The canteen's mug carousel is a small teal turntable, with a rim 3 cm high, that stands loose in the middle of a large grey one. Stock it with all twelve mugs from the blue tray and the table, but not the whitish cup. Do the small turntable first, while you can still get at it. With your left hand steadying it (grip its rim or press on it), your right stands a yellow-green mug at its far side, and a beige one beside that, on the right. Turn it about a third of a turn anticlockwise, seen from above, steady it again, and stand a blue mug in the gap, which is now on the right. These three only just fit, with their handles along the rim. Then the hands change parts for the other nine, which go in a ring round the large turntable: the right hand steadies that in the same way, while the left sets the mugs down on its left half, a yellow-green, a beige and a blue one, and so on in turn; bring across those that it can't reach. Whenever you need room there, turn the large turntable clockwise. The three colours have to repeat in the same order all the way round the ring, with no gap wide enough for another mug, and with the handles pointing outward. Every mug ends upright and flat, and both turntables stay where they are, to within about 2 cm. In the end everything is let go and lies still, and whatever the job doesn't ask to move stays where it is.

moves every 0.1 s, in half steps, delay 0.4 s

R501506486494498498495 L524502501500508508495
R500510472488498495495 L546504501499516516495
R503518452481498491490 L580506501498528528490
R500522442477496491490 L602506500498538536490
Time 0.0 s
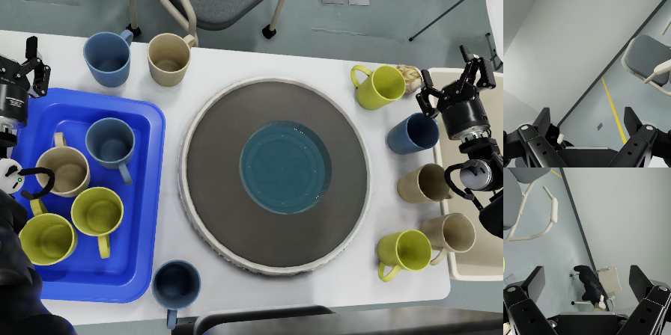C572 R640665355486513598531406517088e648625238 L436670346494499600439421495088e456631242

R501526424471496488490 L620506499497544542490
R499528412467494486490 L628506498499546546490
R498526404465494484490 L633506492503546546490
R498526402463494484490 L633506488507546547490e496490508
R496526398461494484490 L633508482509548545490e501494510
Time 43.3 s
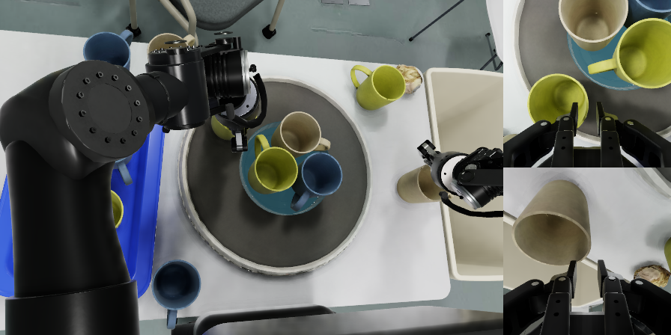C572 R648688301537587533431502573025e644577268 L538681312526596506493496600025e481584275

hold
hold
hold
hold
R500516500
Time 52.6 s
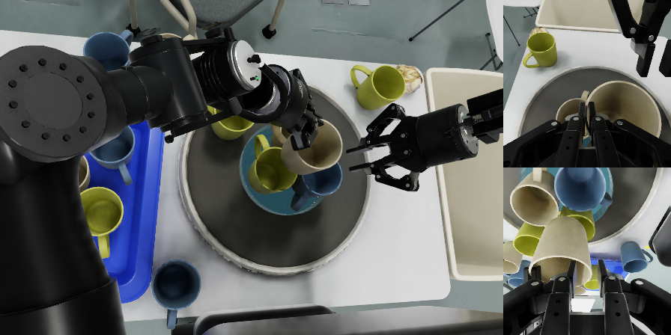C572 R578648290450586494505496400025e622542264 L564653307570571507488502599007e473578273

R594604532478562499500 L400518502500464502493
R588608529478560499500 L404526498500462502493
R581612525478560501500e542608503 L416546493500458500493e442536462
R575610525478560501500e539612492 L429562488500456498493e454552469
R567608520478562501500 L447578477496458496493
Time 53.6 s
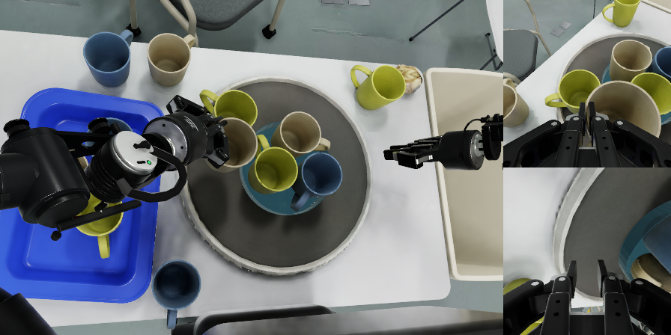C572 R623693308454587517416464458025e645583267 L524667307552571548433499574007e446584259

R486542493496506500500 L500520496500494498493
R484540493 L500508498
R488526495500500500495
R492512496500500500495
R498502498500500500495
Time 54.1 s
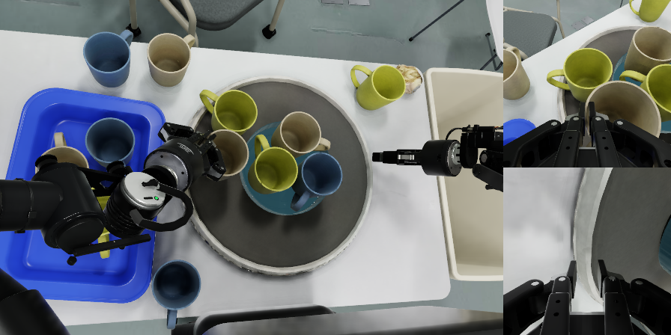C572 R625708309457588520410459486025e644599265 L522678305544571556420502560007e448595260

R498502498500500500495
R498502500500500500495
R500500500500500500495
R500500498500500500495
R500500498500500500495
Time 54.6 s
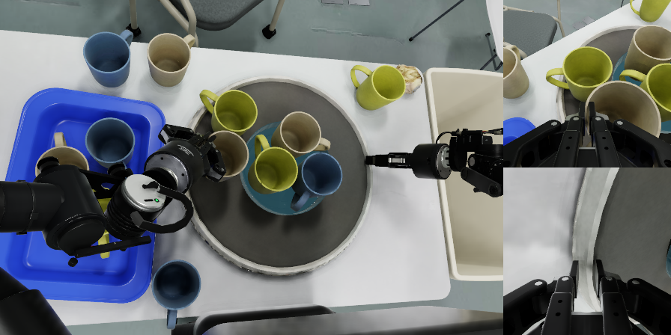C572 R623712308457588519410459487020e642603264 L523679304544571556420502560007e448596260

R500500500500500500495
R500500500500500500495
R500500500500500500495
R500500500500500500495
R500500500500500500495
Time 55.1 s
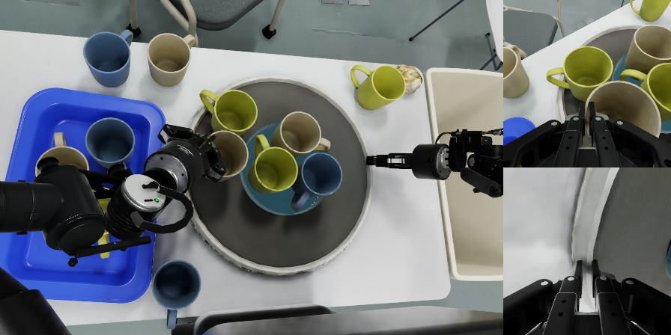C572 R623712308457588519410459487012e642603264 L522679304544571556420502560007e448596260

R500500500500500500509
hold
hold
hold
L500516500500508500493
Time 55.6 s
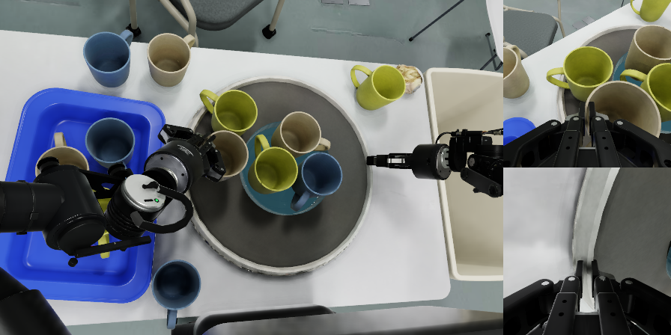C572 R623712308458588519410460487011e642603264 L522679304544571556420502560007e448596260

L500530500500514498493
L496542498498508500493
L498546498
L502538494
L502530494
L502514496500502498519
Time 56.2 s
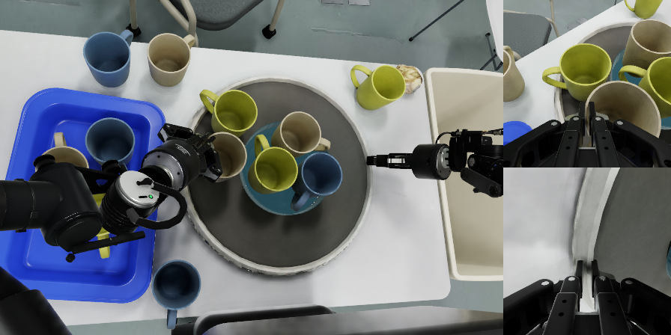C572 R623712308458588519410460487011e642603264 L522683305547570554423502564007e448597260

L500506496500502500519
L498502498500500500515
hold
hold
hold
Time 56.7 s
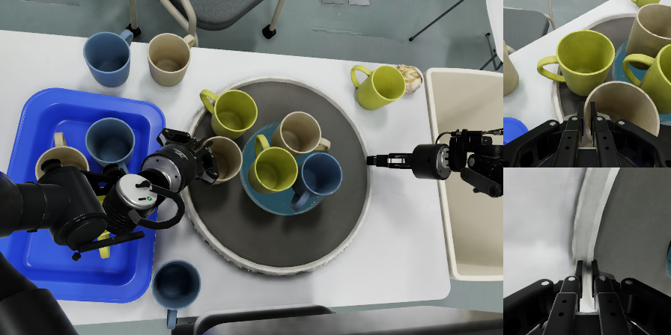C572 R623712308458588519410460487011e642603264 L523689305548570553424502565016e450602260

L498484498
L500466498
L500452502502504504500
L498450506502510508500
L492464508505522520500
L485482509508534529500
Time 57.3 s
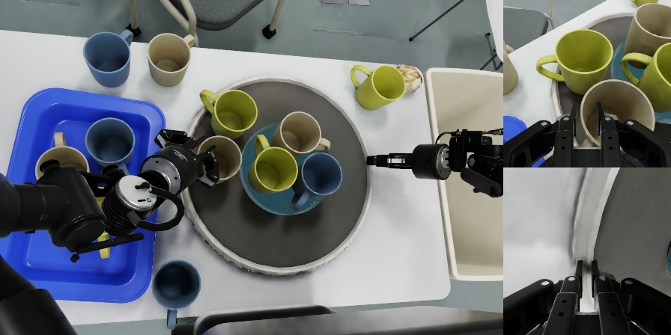C572 R623712308458588519410460487011e642603264 L523688304548570553424503565025e450600260

R501500486494504500500 L481488509508540533500
R504500472490510499500 L475488513508540535500
R503502456482514499500e531484488 L471488514508540535500
R503502446478516499500e533484484 L469490514508540533500
R502502440476518503500 L467494514508540533500
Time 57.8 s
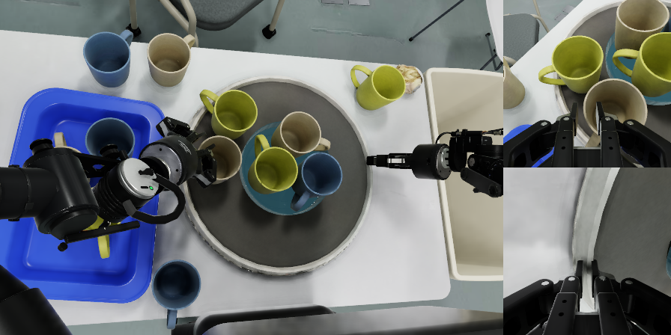C572 R623712308458589519409459487011e642603264 L520682303545577545439490579025e449590261

R498502436472518502500 L465496512508540535500
R494502440474518502500 L463496512508540535500
R492500441478518503500 L463496512506542534500
R490500441484520503500 L461498512504542534500
R486500441488522503500 L463498514506540534500e527478510
